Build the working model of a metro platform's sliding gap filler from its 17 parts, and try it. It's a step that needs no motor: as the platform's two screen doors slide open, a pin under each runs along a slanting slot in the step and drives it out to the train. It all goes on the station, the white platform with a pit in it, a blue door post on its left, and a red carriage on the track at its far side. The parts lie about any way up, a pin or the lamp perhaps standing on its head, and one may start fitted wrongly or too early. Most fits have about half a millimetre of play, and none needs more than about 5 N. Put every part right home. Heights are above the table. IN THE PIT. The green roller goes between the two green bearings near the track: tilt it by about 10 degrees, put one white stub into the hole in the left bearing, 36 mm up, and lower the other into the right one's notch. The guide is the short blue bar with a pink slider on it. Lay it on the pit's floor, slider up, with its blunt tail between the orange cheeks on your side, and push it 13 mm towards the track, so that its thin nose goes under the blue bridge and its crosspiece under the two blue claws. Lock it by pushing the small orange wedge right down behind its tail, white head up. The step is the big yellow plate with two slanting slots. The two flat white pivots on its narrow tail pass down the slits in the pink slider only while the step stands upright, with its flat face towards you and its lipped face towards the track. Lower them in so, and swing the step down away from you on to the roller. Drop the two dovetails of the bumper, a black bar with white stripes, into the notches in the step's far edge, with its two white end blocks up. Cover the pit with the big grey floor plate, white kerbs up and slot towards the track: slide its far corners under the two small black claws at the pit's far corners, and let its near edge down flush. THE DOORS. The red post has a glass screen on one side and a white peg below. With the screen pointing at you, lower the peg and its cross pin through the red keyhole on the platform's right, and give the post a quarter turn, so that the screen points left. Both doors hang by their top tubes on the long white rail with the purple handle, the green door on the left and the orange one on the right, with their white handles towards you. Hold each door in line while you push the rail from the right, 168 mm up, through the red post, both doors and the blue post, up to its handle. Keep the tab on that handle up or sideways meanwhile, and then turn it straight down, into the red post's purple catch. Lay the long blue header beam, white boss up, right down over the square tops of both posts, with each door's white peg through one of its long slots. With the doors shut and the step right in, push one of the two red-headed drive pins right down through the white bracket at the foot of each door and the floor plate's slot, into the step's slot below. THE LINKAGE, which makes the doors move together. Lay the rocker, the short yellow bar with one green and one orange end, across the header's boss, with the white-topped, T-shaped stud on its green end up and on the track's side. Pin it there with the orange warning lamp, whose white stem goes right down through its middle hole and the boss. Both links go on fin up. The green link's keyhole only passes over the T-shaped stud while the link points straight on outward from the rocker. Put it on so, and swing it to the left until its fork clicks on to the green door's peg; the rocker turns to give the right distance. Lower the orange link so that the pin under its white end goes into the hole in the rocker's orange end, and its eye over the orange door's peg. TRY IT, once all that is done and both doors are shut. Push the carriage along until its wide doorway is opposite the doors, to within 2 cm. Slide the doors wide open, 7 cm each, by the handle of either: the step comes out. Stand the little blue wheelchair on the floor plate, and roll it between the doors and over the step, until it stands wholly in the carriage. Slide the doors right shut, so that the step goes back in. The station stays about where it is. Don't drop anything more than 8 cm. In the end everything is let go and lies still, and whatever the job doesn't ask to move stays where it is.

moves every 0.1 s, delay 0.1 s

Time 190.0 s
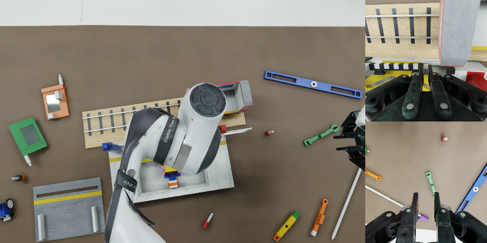C581 R602657264501600500485500599024e652593155 L507701277490599495598511516011e464615172

L497506501502501501490
L498505500
L499503498
L500500497
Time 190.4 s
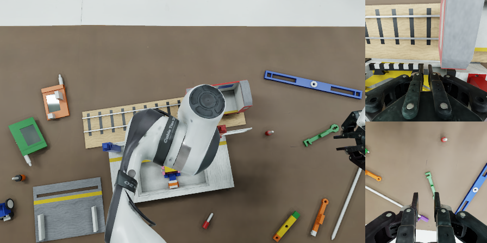C581 R602657264500600500485499599024e653594155 L507702277490599496598511516011e464615172

L500499497
L500499496
L500499496
L500498495
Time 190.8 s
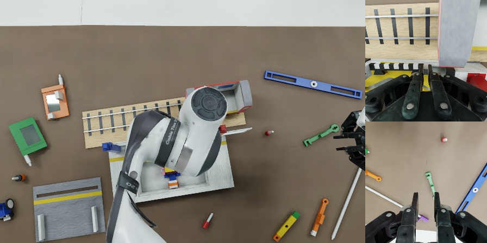C581 R602657264500600500484500599024e653594155 L507702277490599497598511515011e465615171

L501498496
L502498496
L502498496
L503498497
L504498497
L505498498
L505499498
L505499498
L504499498
L503500498
L502501498
L501502498
L501502498
L501502498
L501501498
L501501498
L501501498
L501501498
L501501498
hold
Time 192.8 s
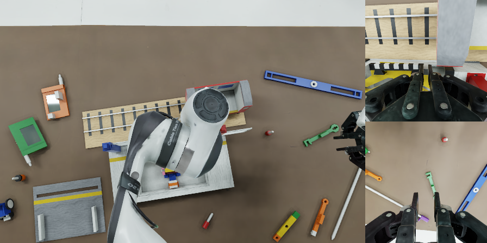C581 R602657264500600500484500599024e653594155 L508703277489599498598511515011e465615171

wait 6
L500501498500500499490
L500501498500500498490
L500501498500500497490
L500501498500500496490
L499501498500500495490
L499500498500500494490
L499498498500500493490
L499497498500500493490
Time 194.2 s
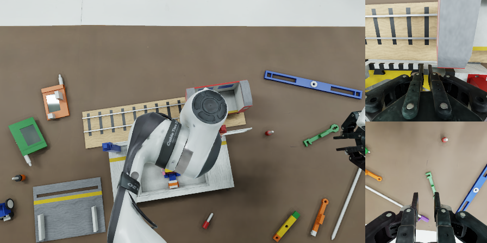C581 R602657264500600500484500599024e653594155 L508704277490599498598510515011e465615171

L499498498500501492490
L500498498500501492490
L500498497500501492490
L500498497499501492490
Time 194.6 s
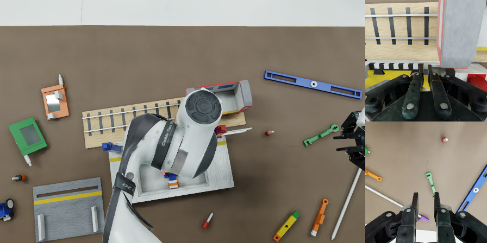C581 R602657264500600500484500599024e653594155 L507704277493600498598507516011e464613170

L500499497499501492490
L499499497499501492490
L499499497500502493490
L499499497500502493490
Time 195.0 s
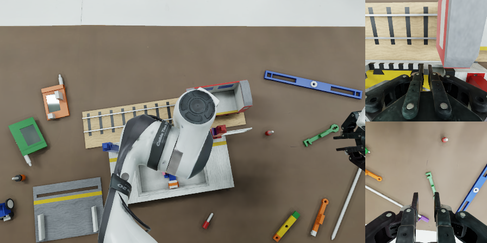C581 R602657264500600500484500599024e653594155 L507704277496600498599504516011e463612170

L499499497500502494490
L500499497499502495490
L499500497499501496490
L499500497
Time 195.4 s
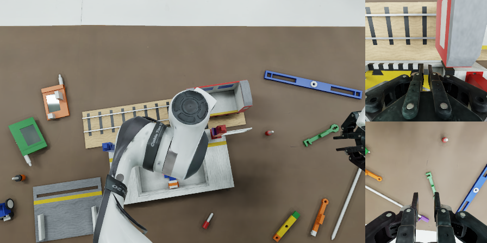C581 R602657264500600500484500599024e653594155 L507703277500600499599500515011e461610170

L499500497
L499500498
L499501498
L499501498
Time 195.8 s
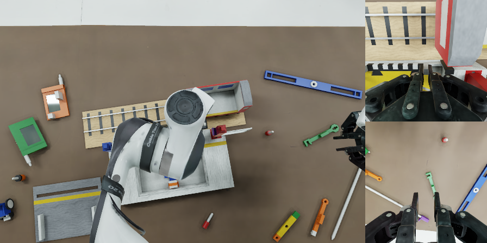C581 R602657264500600500484500599024e653594155 L507703277503600499599497515011e461609169

L499501498
L499501498
L499501498
L499501498
L499500499
L499500500500500500490
L499500499500500500514
L499500499500500500512
L499500499500500500512
L498498503
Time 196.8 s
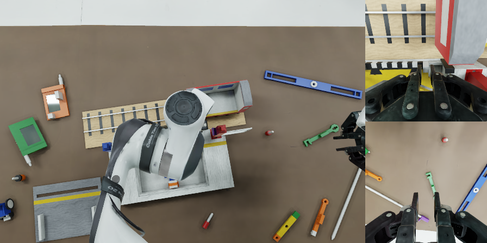C581 R602657264500600500484500599024e653594155 L508704275503600498599497515021e461609169

L498494509
L498493511
L498494511
L498496510
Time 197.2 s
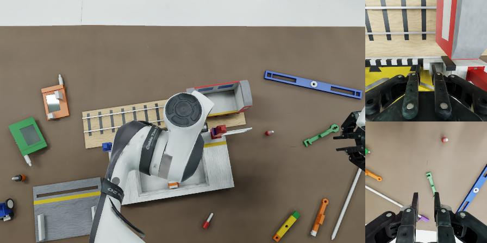C581 R602657264500600500484500599024e653594155 L507704274504600497599497515023e461609168

L499498508
L500499506
L501500504
L501501503
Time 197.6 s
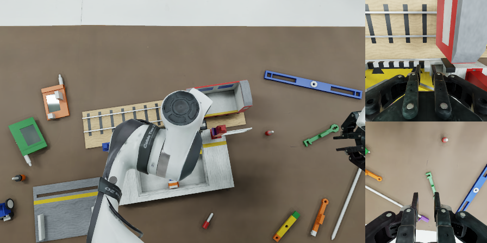C581 R602657264500600500484500599024e653594155 L507703276504600498599496515023e460608169

L501502502
L500503502
L499503502
L499503502
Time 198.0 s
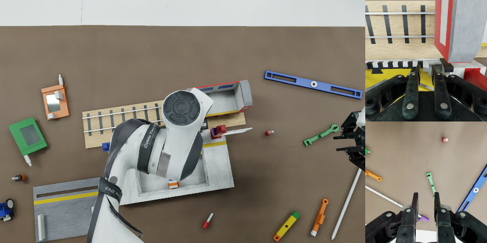C581 R602657264500600500484500599024e653594155 L507702276504600499599496515023e460609169

L499503502
L500502501
hold
hold
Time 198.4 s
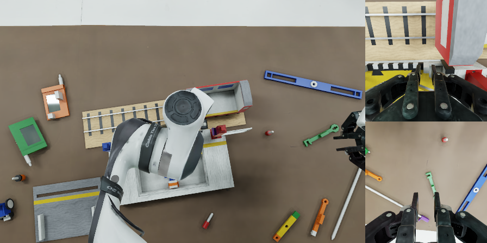C581 R602657264500600500485500599024e653594155 L507703277503600499599497514023e461609169

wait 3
L499490499
L499480499
L496462497499501500500
L492446495499504499500
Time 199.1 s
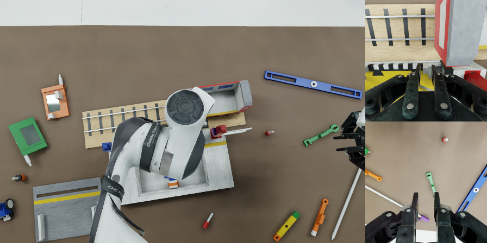C581 R602657264500600500485500599024e653594155 L507701277502600500599498514023e460609169

L478440485498515498500
L465439475497525497500
L452445465495535496515
L445452455494541495515
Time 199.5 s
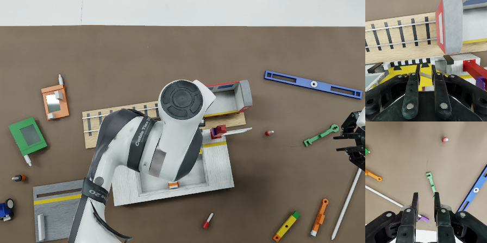C581 R602657264500600500485500599024e653594155 L501685278499600501600501500023e454603168

L442462448493544494515
L442470444492546493500
L443478441492548492500
L444483440492550491500
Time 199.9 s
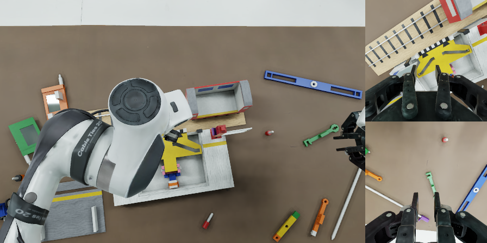C581 R602657264500600500485500599024e653594155 L483671271497600498591502459038e437591162

L445489439492551490500
L446493438491551489500
L447499438491552488500
L449503438491553488500
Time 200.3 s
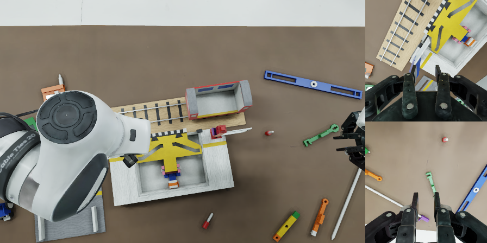C581 R602657264500600500485500599024e653594155 L463664261497600494563498422038e412583158

L450507439492553487500
L451509440493553487500
L451512441493553486500
L452514441494553485500
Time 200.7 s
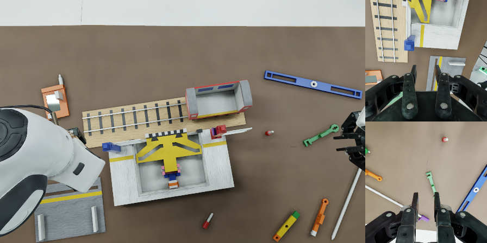C581 R602657264500600500485500599024e652594155 L441662249497599488513489401038e384585153

L453519442494553485500
L454523442494553485500
L455530443495553484500e408560477
L457534444495553484500e412567476
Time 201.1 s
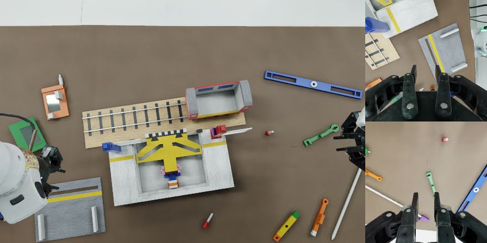C581 R602657264500600500485500599024e652594155 L422665238497599483465483408038e362594147

L460542445496552483500
L464548446495551482500
L467555448496550481500
L470560450496549481500
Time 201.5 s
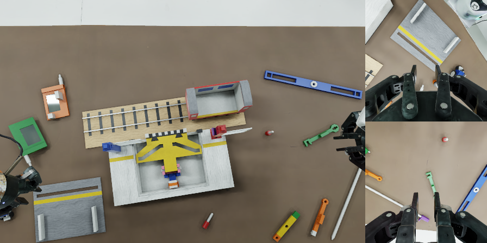C581 R602657264500600500485500599024e652594155 L403674228497598479427484434038e345608139

L474564452497547481500
L478566454497545481500
L491565459498538483500
L502562463499531485500
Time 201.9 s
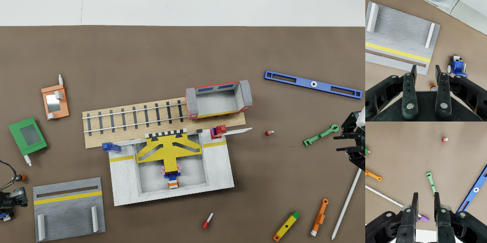C581 R602657264500600500485500599024e652594155 L388688219498597475408489463038e335622130

L516551470500522488500e480556481
L524541476501516490500e485543487
L528527482501512492500
L529517487502510493500
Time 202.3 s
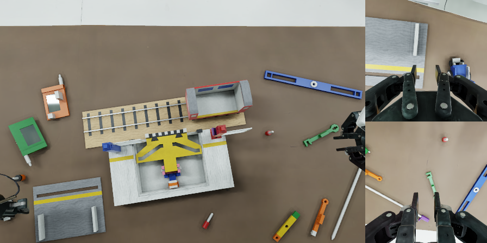C581 R602657264500600500485500599024e652594155 L383701213500596473403494477038e331633124

L528512490502509493500
L526510491502509493500
L526509491502508493500
L526509491502508493500
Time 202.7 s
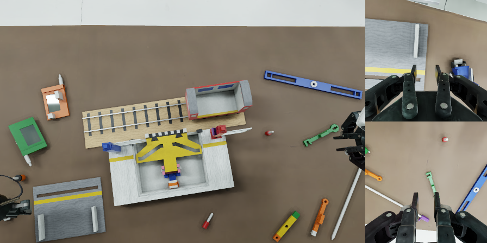C581 R602657264500600500485500599024e652594155 L384703213500596474402494479038e330634124

L524508491501507494500
L518507492501505495500
L511504495500503496500
L504501499
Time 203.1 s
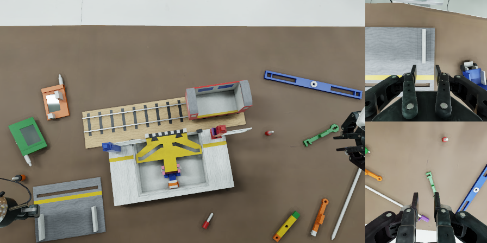C581 R602657264500600500485500599024e652594155 L391705210503597475401499485038e329637123

hold
L497499502
L495499501
L495499501
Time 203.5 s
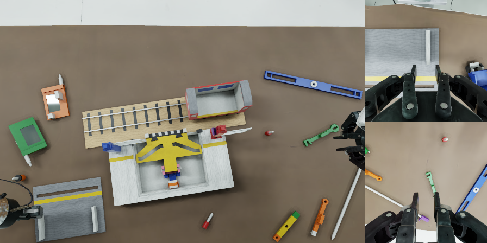C581 R602657264500600500485500599024e652594155 L392705210505597475401502486038e329640123

L495499500
L496499500
L496499500
L496499500
L497499500
L498500500
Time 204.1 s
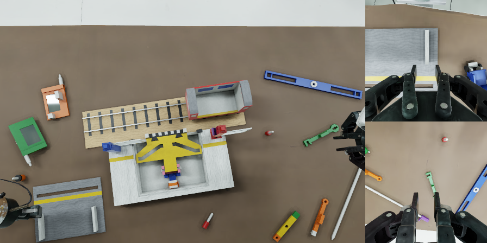C581 R602657264500600500485500599024e652594155 L391705210505597475401501485038e329640123

hold
hold
hold
hold
